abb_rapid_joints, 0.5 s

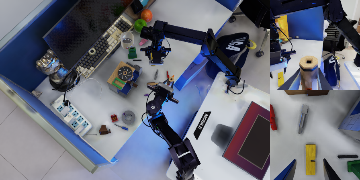R joints 9 137 126 -81 -16 -113, 448 -189 64, -10 27 -96, 86 50 5, 44. L joints -34 106 52 53 58 2, 300 -61 208, -1 -100 0, -100 1 1, 26. Camera 269 337 1332, 14 -23 -96, -86 -50 0
T_ROB_R: MoveAbsJ [8.8,136.9,126.2,-80.9,-16.2,-112.6], vmax, fine, tool0;
T_ROB_R: g_MoveTo 44.0;
T_ROB_L: MoveAbsJ [-33.9,105.9,52.2,52.6,57.5,2.0], vmax, fine, tool0;
T_ROB_L: g_MoveTo 25.8;

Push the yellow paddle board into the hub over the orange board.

T_ROB_R: MoveAbsJ [9.1,140.6,131.0,-84.5,-15.0,-111.8], vmax, fine, tool0;
T_ROB_R: g_MoveTo 44.3;
T_ROB_L: g_MoveTo 12.0;
